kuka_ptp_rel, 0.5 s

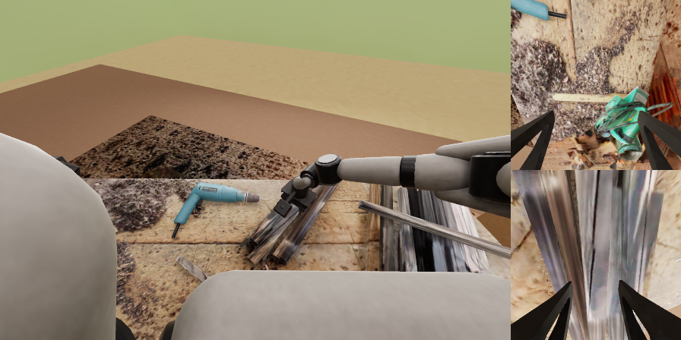R joints -54 34 -80 -89 -28 5 -62, 458 -82 84, -1 0 -100, 67 74 -1, 48. L joints -71 115 -73 -113 1 -14 -70, 280 469 347, 0 1 -100, -100 1 0, 89. Torso joints 680. Base. Camera 64 58 665, 71 0 -70, 1 -100 0

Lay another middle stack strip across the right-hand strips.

R: PTP_REL {A1 3.53, A2 -2.46, A3 0.60, A4 5.78, A5 -3.16, A6 -2.57, A7 2.07}
R: GRIP(48.3)
L: GRIP(89.6)
